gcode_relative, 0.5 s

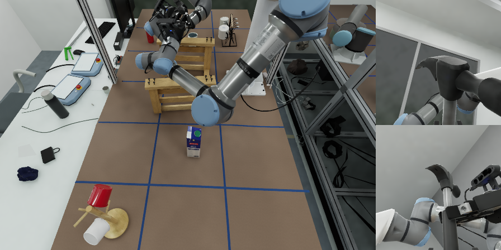R 444 103 541, -45 83 33, 55 55 -63, 50. L 434 171 590, -28 -90 34, -92 35 16, 25. Camera 380 1127 1011, 3 -58 -81, -100 -3 -1

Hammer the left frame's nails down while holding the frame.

T1 G91 G1 X-14.9 Y27.1 Z10.5 A0.1 B-0.2 C0.1 S50.2
T2 G91 G1 X0.3 Y-0.3 Z0.0 A0.1 B0.1 C0.1 S0.0
